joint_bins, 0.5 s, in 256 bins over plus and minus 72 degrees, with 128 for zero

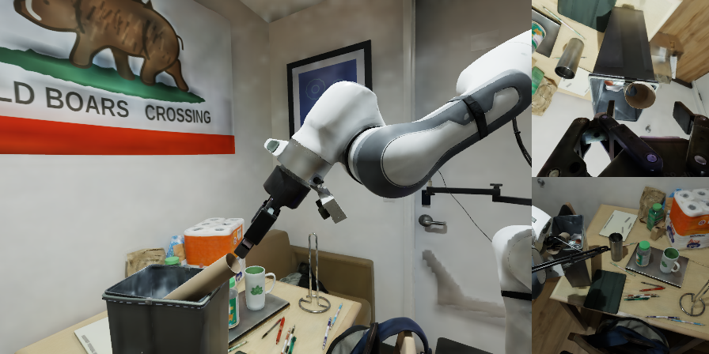R joints 14 -24 23 -141 3 155 4, 451 338 449, 54 27 -80, -50 86 -4, 76. Camera 121 691 602, 61 -79 -5, -79 -61 -3

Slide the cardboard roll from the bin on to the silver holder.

128 128 128 128 128 128 128 219
